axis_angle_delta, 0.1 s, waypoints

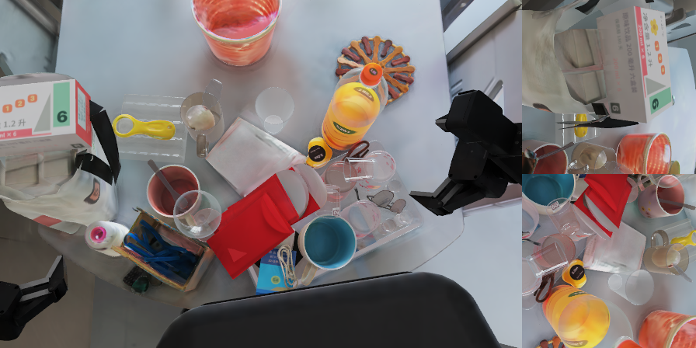R 297 -234 261, 30 47 -83, 86 -51 2, 107. L 250 337 258, 77 -20 -60, -25 -97 0, 107. Camera 159 20 898, 23 -3 -97, -14 -99 0

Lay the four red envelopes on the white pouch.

right position: 0.3 0.4 0.0; rotation: -0.45 0.23 0.86 2.3
